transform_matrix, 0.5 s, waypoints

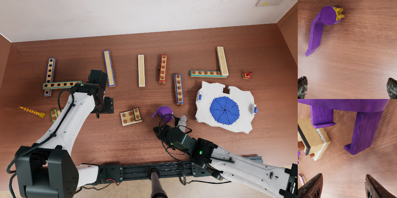R 162 -19 56, 43 56 -71, -44 -55 -70, 46. L 277 245 86, 6 22 -97, 5 -98 -21, 82. Camera 72 31 786, 32 -2 -95, -7 -100 0
right matrix: 0.785 -0.443 0.433 0.162 -0.619 -0.555 0.555 -0.019 -0.006 -0.704 -0.710 0.056; gripper: 0.046
left matrix: 0.996 0.054 0.064 0.277 0.039 -0.976 0.216 0.245 0.074 -0.213 -0.974 0.086; gripper: 0.082

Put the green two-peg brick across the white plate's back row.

right matrix: 0.785 -0.443 0.433 0.162 -0.619 -0.555 0.556 -0.019 -0.006 -0.704 -0.710 0.056; gripper: 0.047
left matrix: 0.633 0.772 0.049 0.296 0.704 -0.601 0.378 0.343 0.322 -0.205 -0.924 0.094; gripper: 0.088
